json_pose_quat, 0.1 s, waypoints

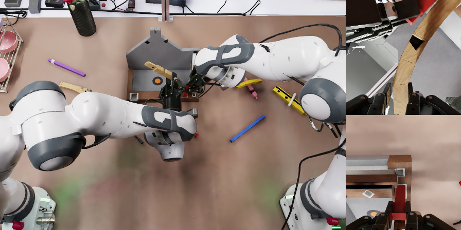R 476 -89 90, 0 50 -87, -100 -1 -1, 23. L 470 -15 182, 100 0 -1, 0 72 -70, 29. Camera -188 0 1147, 45 -2 -89, -1 -100 1
{"right": {"position": [0.476, -0.089, 0.090], "rotation": [0.184, -0.688, 0.679, 0.179], "gripper": 0.023}, "left": {"position": [0.470, -0.015, 0.182], "rotation": [0.653, -0.267, 0.657, -0.266], "gripper": 0.029}}

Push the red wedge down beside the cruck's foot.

{"right": {"position": [0.476, -0.088, 0.090], "gripper": 0.000}, "left": {"position": [0.470, -0.017, 0.182], "rotation": [0.654, -0.263, 0.656, -0.270], "gripper": 0.030}}
